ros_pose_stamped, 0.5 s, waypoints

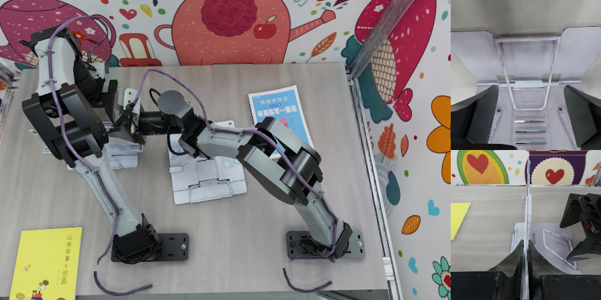R 269 312 166, -5 100 3, 100 5 -2, 3. L 356 397 68, -16 -2 -99, 1 -100 2, 81. Camera -23 28 810, 35 0 -94, -2 -100 -1
right_pose: {position: {x: 0.2687, y: 0.3121, z: 0.1662}, orientation: {x: -0.487, y: -0.500, z: -0.489, w: 0.524}}
right_gripper: {position: 0.0030}
left_pose: {position: {x: 0.3560, y: 0.3965, z: 0.0684}, orientation: {x: 0.997, y: 0.005, z: -0.081, w: 0.011}}
left_gripper: {position: 0.0815}

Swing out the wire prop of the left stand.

right_pose: {position: {x: 0.2704, y: 0.3113, z: 0.1556}, orientation: {x: -0.509, y: -0.493, z: -0.480, w: 0.517}}
right_gripper: {position: 0.0000}
left_pose: {position: {x: 0.3704, y: 0.4781, z: 0.0844}, orientation: {x: 0.999, y: 0.000, z: -0.030, w: -0.027}}
left_gripper: {position: 0.0816}
